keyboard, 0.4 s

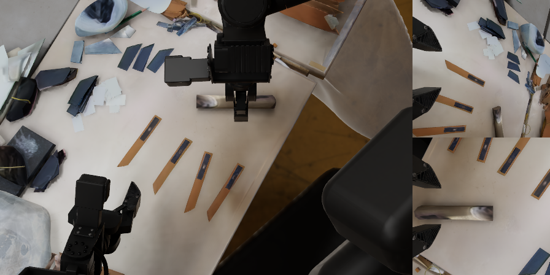R 66 1127 318, 6 100 -1, 1 1 100, 56. L -165 1100 140, 11 77 63, 99 0 -17, 55. Camera 1205, 0 98 21, 100 0 0

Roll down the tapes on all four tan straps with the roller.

R> d1 r8
